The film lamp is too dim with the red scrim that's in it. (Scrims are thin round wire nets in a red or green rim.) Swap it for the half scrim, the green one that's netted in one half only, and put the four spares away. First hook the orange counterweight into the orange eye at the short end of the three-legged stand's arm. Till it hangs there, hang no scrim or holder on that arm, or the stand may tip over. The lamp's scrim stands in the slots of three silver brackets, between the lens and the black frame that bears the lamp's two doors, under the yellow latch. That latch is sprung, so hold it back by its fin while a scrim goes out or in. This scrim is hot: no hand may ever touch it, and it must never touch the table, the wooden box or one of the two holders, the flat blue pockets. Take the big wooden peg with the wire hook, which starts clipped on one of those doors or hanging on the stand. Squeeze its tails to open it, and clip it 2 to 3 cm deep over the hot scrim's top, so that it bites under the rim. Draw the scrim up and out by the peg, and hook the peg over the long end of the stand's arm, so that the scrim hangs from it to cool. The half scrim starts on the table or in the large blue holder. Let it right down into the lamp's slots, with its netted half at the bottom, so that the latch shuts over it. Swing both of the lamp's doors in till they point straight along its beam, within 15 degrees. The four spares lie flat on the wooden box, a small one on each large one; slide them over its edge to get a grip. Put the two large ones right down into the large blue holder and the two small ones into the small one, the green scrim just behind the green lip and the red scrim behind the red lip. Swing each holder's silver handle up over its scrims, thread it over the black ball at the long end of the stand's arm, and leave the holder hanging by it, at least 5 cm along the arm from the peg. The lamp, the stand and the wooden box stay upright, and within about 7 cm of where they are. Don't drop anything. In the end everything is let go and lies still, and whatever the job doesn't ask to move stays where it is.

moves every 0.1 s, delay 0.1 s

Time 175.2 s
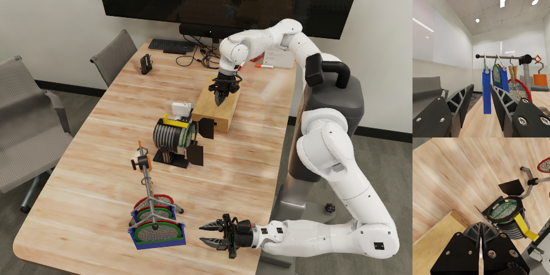C545 R505695496479597486420475446000e584637547 L486709350405470494493503600032e612686338

done
